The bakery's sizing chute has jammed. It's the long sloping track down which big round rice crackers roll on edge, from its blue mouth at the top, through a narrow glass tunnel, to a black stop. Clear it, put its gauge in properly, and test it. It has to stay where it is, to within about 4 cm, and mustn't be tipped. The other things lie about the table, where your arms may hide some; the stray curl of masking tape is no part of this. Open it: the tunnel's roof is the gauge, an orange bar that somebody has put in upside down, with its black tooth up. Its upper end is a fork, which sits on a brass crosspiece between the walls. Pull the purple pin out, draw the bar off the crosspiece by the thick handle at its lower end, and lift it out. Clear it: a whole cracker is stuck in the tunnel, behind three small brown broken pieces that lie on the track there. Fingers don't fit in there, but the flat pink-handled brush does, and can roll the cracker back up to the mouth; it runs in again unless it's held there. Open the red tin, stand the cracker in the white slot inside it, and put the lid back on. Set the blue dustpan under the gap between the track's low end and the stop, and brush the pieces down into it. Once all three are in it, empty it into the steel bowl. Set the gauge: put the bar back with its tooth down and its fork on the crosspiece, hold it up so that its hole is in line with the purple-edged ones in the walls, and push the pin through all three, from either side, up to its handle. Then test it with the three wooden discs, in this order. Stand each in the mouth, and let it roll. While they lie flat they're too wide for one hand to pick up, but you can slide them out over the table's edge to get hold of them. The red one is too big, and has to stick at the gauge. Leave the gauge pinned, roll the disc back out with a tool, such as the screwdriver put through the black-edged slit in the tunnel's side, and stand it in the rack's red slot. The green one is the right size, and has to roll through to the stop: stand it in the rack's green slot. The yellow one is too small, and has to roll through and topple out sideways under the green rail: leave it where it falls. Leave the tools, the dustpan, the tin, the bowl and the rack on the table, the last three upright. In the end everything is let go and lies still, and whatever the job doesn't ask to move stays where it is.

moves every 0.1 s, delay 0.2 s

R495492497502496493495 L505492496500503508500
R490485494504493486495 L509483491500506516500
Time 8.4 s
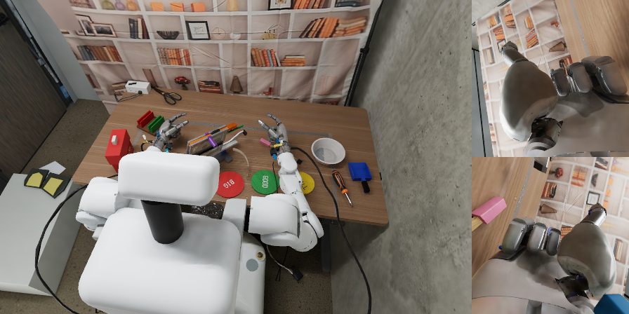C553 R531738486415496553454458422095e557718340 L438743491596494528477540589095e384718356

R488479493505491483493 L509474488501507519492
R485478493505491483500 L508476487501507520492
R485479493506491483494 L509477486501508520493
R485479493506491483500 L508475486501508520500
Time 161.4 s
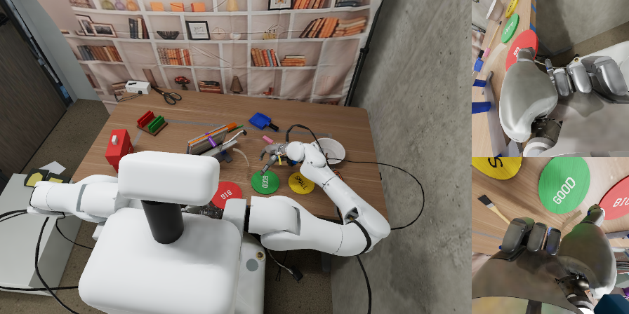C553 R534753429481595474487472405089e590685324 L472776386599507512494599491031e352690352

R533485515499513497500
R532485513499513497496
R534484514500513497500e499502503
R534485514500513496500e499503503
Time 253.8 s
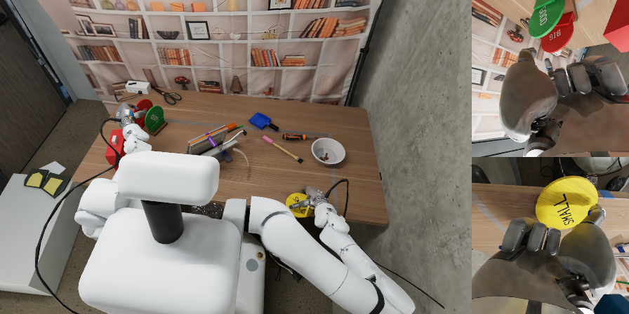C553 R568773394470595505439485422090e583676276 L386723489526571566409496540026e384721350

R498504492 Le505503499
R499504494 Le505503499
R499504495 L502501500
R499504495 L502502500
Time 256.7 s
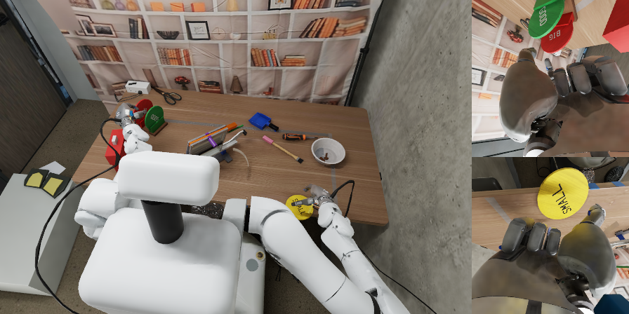C553 R569762389462592513431481430090e575673264 L386724489526571566408496540026e385721350

R498492486508514511500
R500493486508514511493
R500493486509514512495
R501495485508513513493
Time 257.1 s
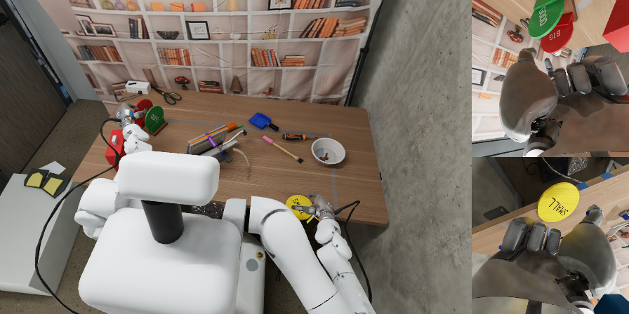C553 R568760382452582531421475444081e563674254 L386724489526571566408496540026e385721350

R503497484507512513495
R505498485507512514492
R506499485507512515495
R506501485506510515492
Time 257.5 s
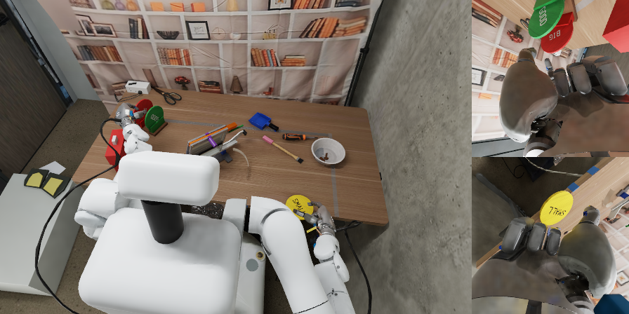C553 R568759375443567547419463455070e553675247 L386724489526571566408496540026e385721350

R506502485505510515494
R507503486503509516491
R507503488503508517494
R509504489502508517491
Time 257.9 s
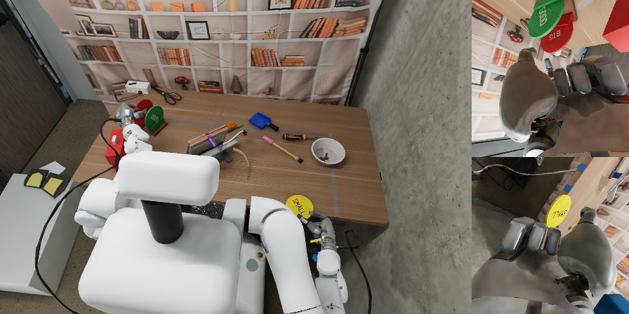C553 R569761368436549559424445464057e546675245 L386724489526571566408496540026e385721350

R510505491501508517493
R509506493500508516491
R509507495499508516495
R508508497497507517494
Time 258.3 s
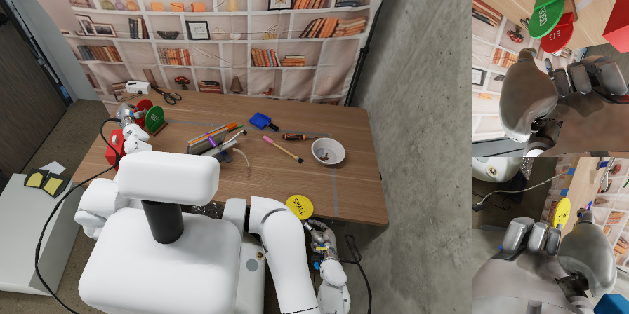C553 R570763363432531567438427471043e544676244 L386724489526571566408496540026e385721350

R508508498496507516500
R507507501496508515500
R506508502495508515500
R505508505495508515500
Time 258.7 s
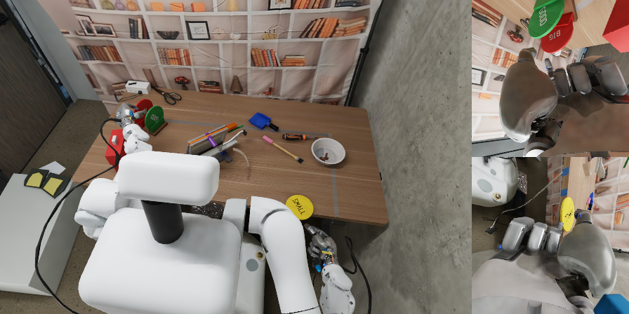C553 R572767361434517574457412482036e545677245 L386724489526571566408496540026e385721350

R506507506494509514500
R504508507494510514500
R503507509494510513500
R502506510494510512500
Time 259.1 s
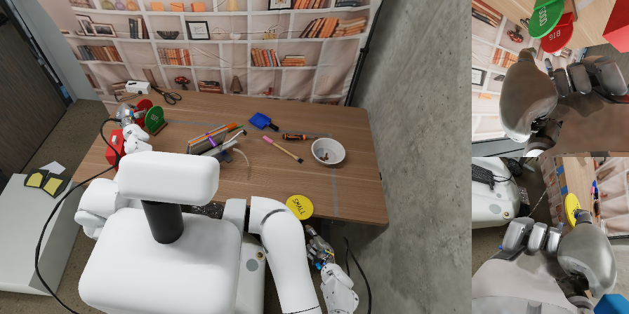C553 R572772361442509581478403495036e547678246 L386724489526571566408496540026e385721350

R502504510495509509500
R502503509497508507500
R502502508497508506500
R502503508496508506500
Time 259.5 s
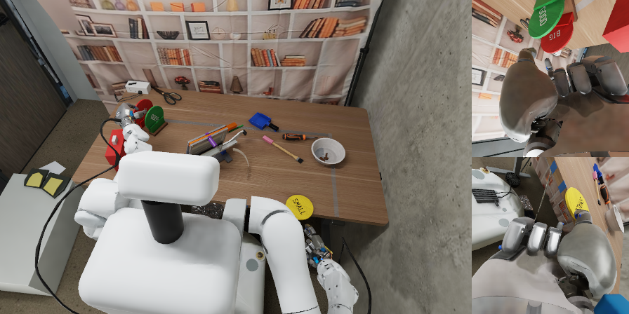C553 R571774363452507587494400505036e547681248 L386724489526571566408496540026e385721350

R501503509496507507500
R502501508498505504500
R504499505
R504498503
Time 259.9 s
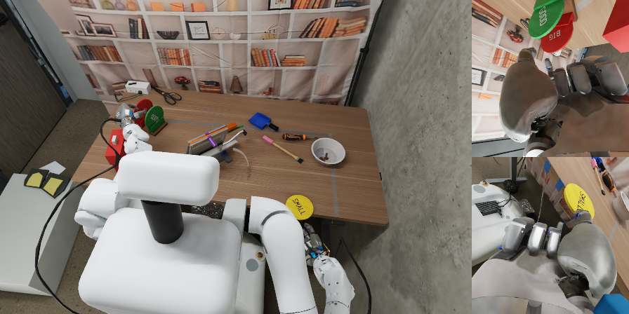C553 R570776365460507591505401510036e545684248 L386724489526571566408496540026e385721350

R504498504
R504498504
R504498503
R503498503
R503498503
R504498503
R504499502
R504499502
R504499503
R504499503
R504498503
R502499510
R501500518
R498499525
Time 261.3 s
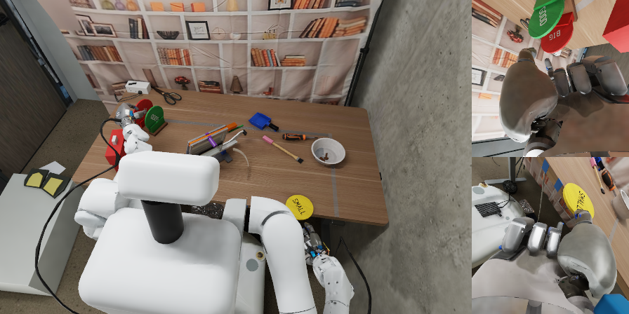C553 R571777365461508592505401510036e545685249 L386724489526571566408496540026e385721350

R498498526
R498498525
R498499525
R499498517
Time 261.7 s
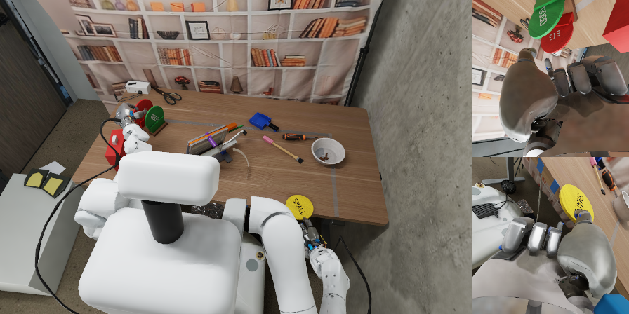C553 R569777374461508592505401510036e546690252 L386724489526571566408496540026e385721350

R501498508
R503499503500500499465
R503499503500500499465
R503498503500500499493
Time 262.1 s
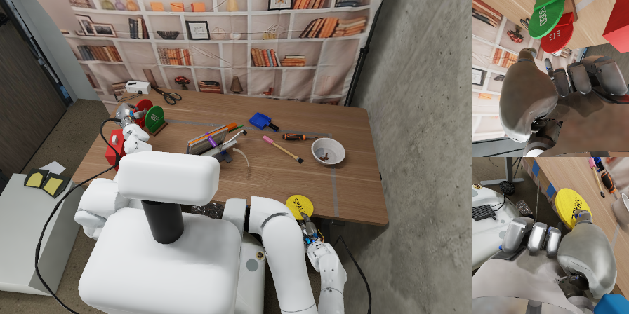C553 R568777377461507592505401510007e547692254 L386724489526571566408496540026e385721350

R503499502
R503499502
R503499502
R503489502
R502479502
R502473502
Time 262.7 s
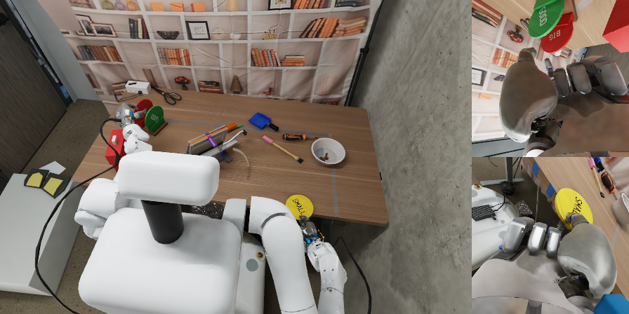C553 R569776377461508592505401510005e547691254 L386724489526571566408496540026e385721350

R502473501
R502483500
R502493500
R502499499
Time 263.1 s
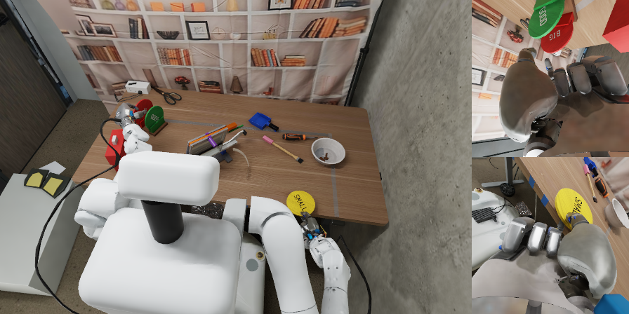C553 R569767378460507592504401510005e548689252 L386724489526571566408496540026e385721350

R502499500
R502499500
R502499500
R502499500
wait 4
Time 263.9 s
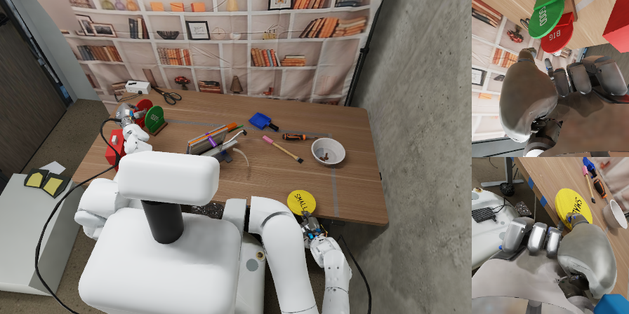C553 R569767378461507592504401510005e549688252 L386724489526571566408496540026e384721350

hold
R493489509502495499498 L490497502
R486479517505491497498 L481494503
R483473523507489497498 L476492503
R482474522507488497498 L479493502
R482473523507488496498 L482495501
R489483514505493498498 L488497500
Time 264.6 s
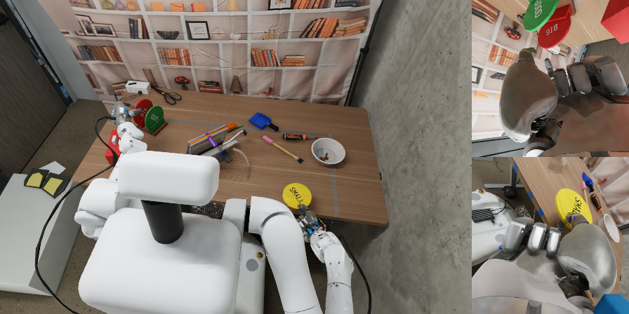C553 R563758385449503586500400503005e552687253 L380721490526570566409496540026e382720350

R487483514505493498498 L488497501
R483480516506491497498 L487497502
R478473521508489496498 L482495502
R486483514505493497498 L488496501
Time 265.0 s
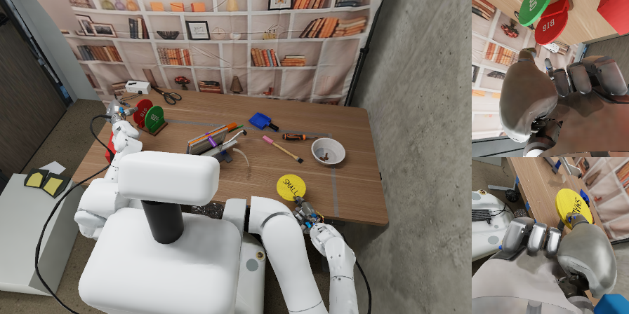C553 R557751390439499579496400495005e556687255 L375720491526571566409496540026e380719350

R484483513505493498498 L488497501
R479480515507491497498 L487497501
R474474518509489496498 L482495501
R483483512506493498498 L487496501
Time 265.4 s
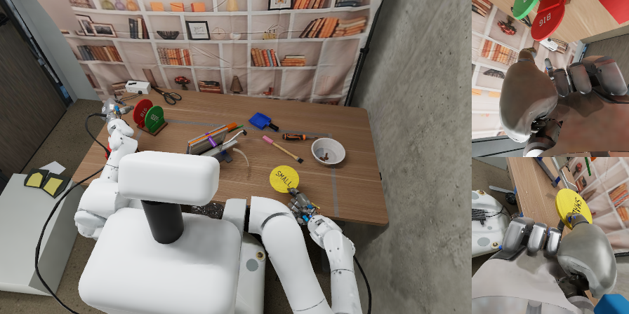C553 R551744396430496571492401486005e559688258 L370718492526571566409496540026e378717350

R482483512506494498498 L494498500
R477481513507492497498 Le504502500
R470475516509490497498 Le504503500
R481484511506493498498e502509508
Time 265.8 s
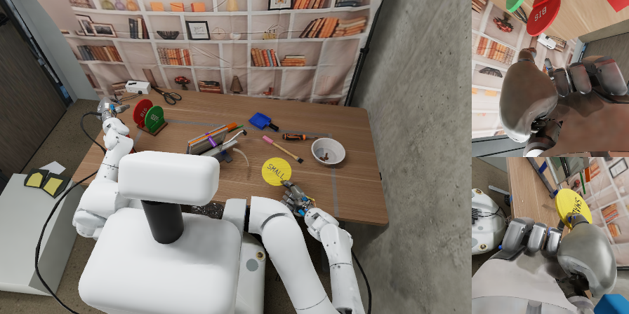C553 R543737401423493563490403477005e561690260 L368717492526571566409496540026e377717350

R480485510506494497498e501509508
R475482512508492496498 L498500500
R468476514510490497498
R480485509506494498498
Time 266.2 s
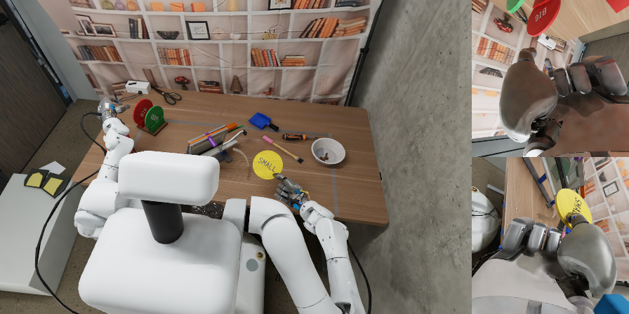C553 R534730405416492554488406467005e563692264 L368717492526571566409496540026e377717350

R479486508506494497498
R473484510508493495498
R466478512510491496498
R465479511511491496498
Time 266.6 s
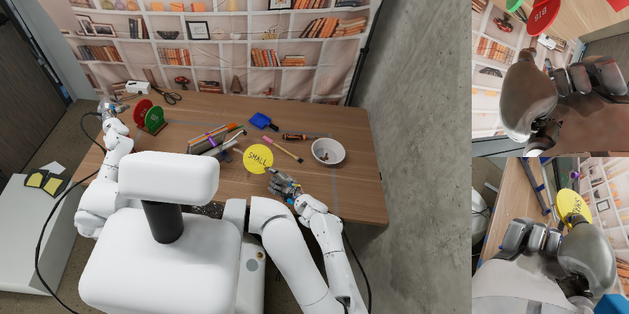C553 R525724408411492545486411457005e566694268 L367717492526571566409496540026e377717350

R466480510511491495498
R466481509510491495498
R466482508511491495498
R465482508511492494498
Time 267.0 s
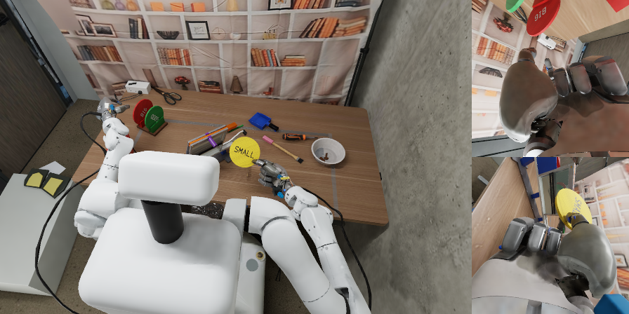C553 R513717412406493533486419443005e568697274 L367717492526571566409496540026e377717350

R467484506509493495498
R467483506511492494498
R466484507512492493498
R470487505510493495498e503510520
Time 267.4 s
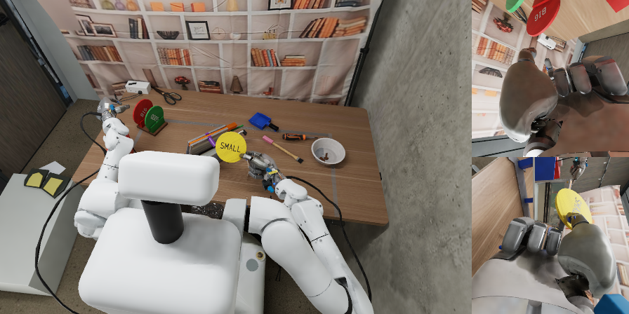C553 R501712415403499523485430431005e571700281 L367717492526571566409496540026e377717350

R469487504510493494498
R466487504511492492498
R472488503509494494498
R472489503510494493498
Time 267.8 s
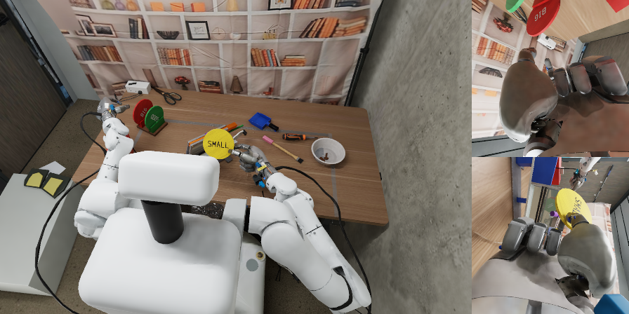C553 R489707417401506513485442420005e573703290 L367717492526571566409496540026e377717350

R467489504513493490498
R475490502509494494498
R475492501508494493498
R472493502512493489498
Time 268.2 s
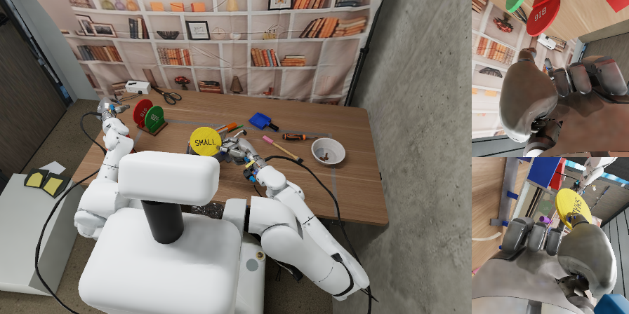C553 R479704419401515508486456411005e576705300 L367717492526571566409496540026e377717350

R467491502514492487498
R466492501513492487498
R468494500513492487498
R470495500513492486498
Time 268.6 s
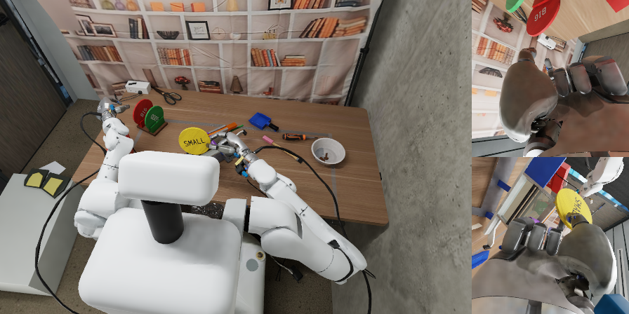C553 R468701420405532503488474404005e577706312 L367717492526571566409496540026e377717350

R472497499512492485498
R474497498512492485498
R476498498512493485498
R477500498512493485498 Le505503500
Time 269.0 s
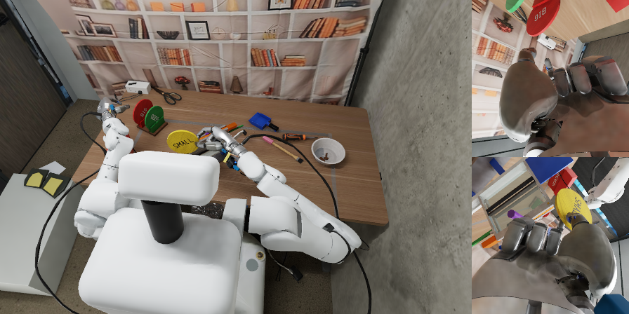C553 R458700421414550502494494400005e577705327 L367717492526571566409496540026e378717350

R478500498511492485498 Le505503500
R479500497511492485498
R481501498511493484498
R481502497510493484498
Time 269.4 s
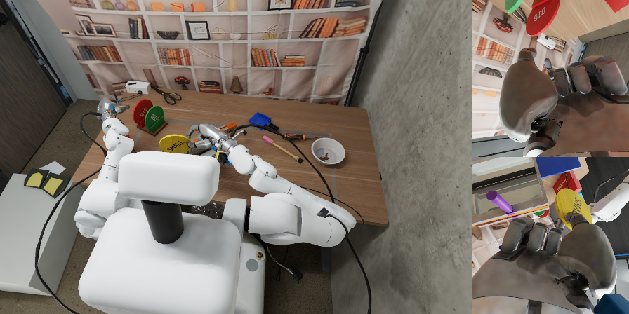C553 R450700421426568505504511401005e576703340 L367718492526571566408496540026e379718350

R483503497510493484498
R485504497510494483498
R487505497509494483498
R487505496509493483498
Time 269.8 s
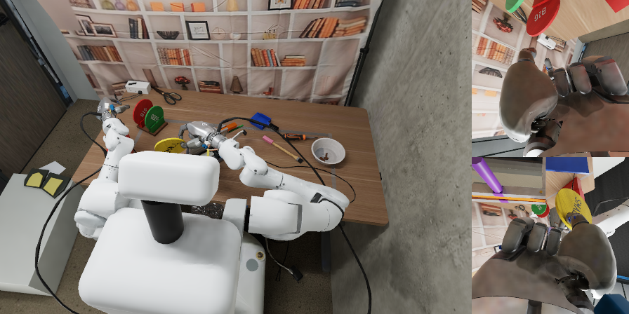C553 R444701421443582511516524404005e573698354 L367717492526571566408496540026e379718350

R489507498509494482498
R490508499509494482498
R492509499508494482498
R494509500508495481498
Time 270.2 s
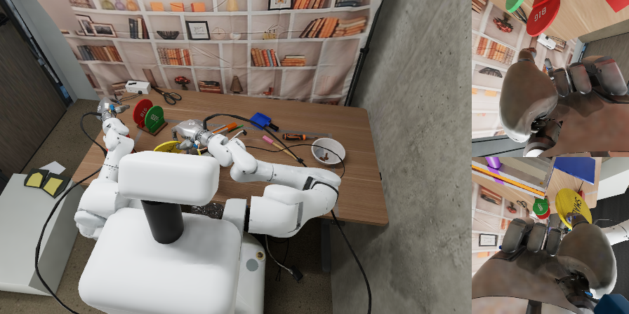C553 R440703420463591518531531410005e568691368 L367717492526571566408496540026e379718350

R496505500505497489498
R497505500504497490498
R498507501506496487498
R496504501506496488498
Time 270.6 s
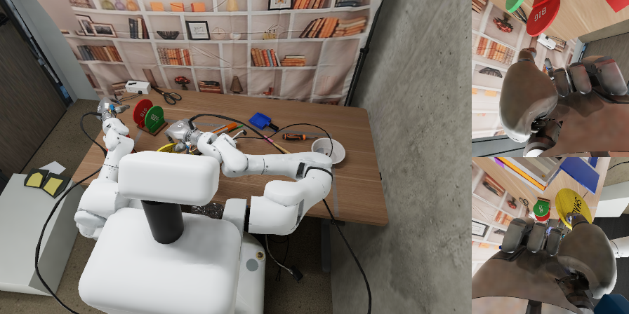C553 R438705419480595524541531414005e563684378 L367717492526571566408496540026e379718350

R497506501506497488498
R497506501507496486498
R497506500505497488498e485478517
R500503502503499494498e493486509
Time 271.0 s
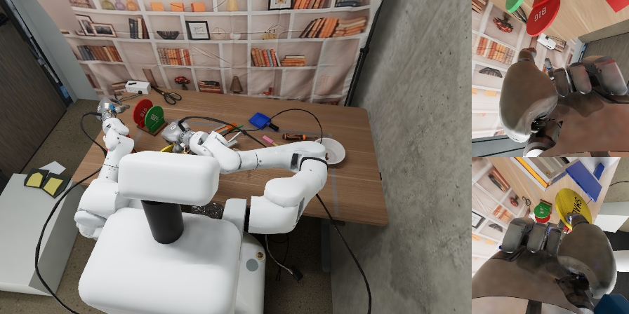C553 R436707419495595532552530420005e558678384 L367717492526571566408496540026e379718350

R502501503
R502501503
R501500503
R501500502
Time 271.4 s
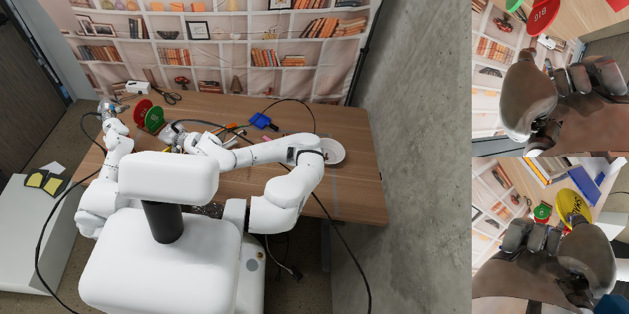C553 R435708419499594534554529421005e555674387 L367717492526571566408496540026e379718350

R501500502
R501500502
R501500502
R501500502
R501500502
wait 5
R500508497499499500498
R499516494
R498524493
R496527495498499500498
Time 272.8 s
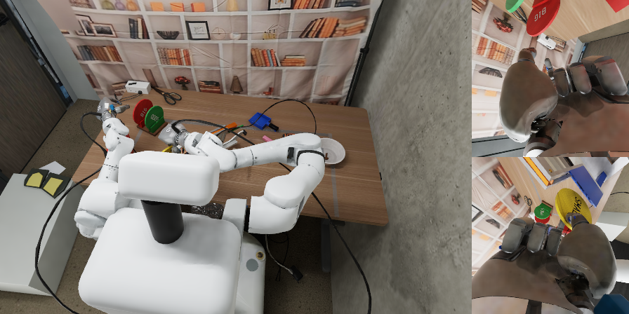C553 R435710419499594535554530422005e555675387 L367717492526571566408496540026e379718350

R495526497
R496529496
R499534492496500497498
R502539489494500496497
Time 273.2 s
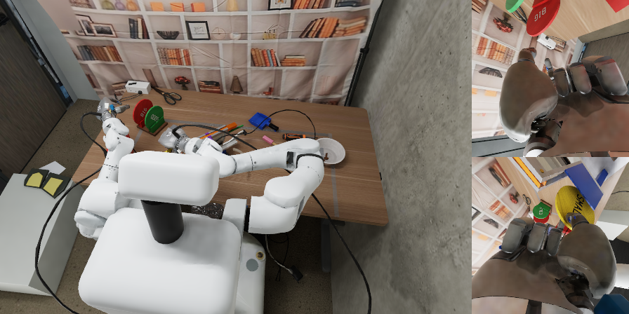C553 R433713421495592538553535423005e555679385 L367717492526571566408496540026e379718350

R504538487493499495498
R506538485492499494498
R507538484492499493524
R507538484492500493524
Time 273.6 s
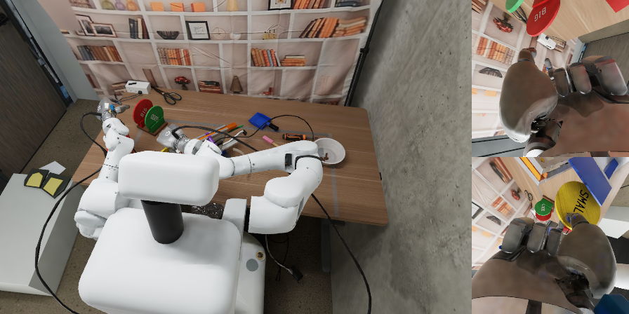C553 R431713422493591541552538424005e554681385 L367717492526571566408496540026e379718350

R507537484491500493517
R500500500500500500500
R500500500500500500500
R500498501
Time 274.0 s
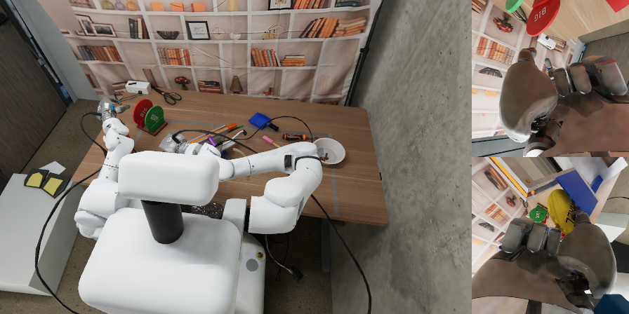C553 R433722419498594534554530422024e554681384 L367717492526571566408496540026e379718350

hold
hold
hold
R501496499
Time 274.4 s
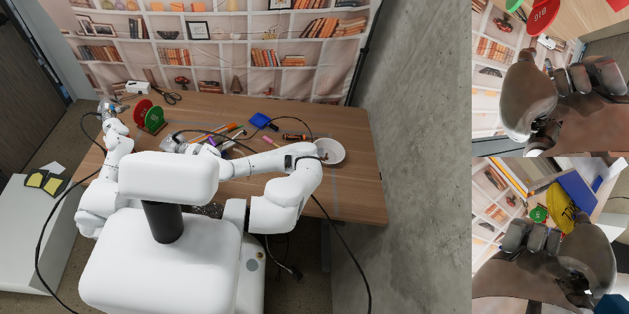C553 R433721419498594535554530422024e555681384 L367717492526571566408496540026e379718350

R502491499
R503487500
R504486500
R504487500
R503487500
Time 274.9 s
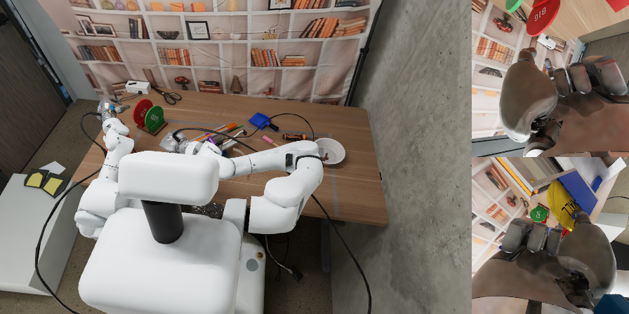C553 R434718419498594534554530422024e555680385 L367717492526571566408496540026e379718350

R502492500
R501496501
R500500500
hold
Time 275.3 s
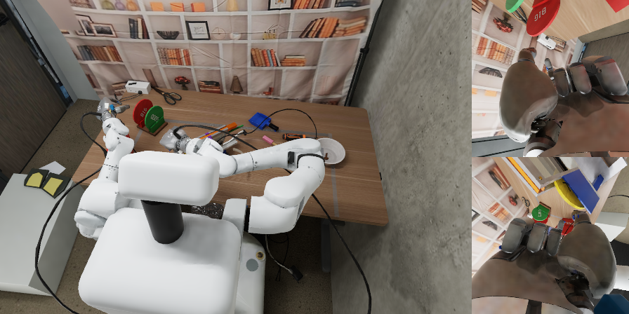C553 R435715419498594535554530422024e556678385 L367717492526571566408496540026e379718350

hold
hold
hold
hold
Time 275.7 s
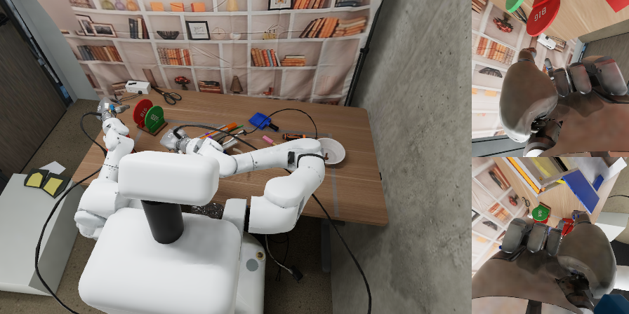C553 R435714419498594535554530422024e556678385 L367717492526571566408496540026e379718350

hold
hold
hold
hold
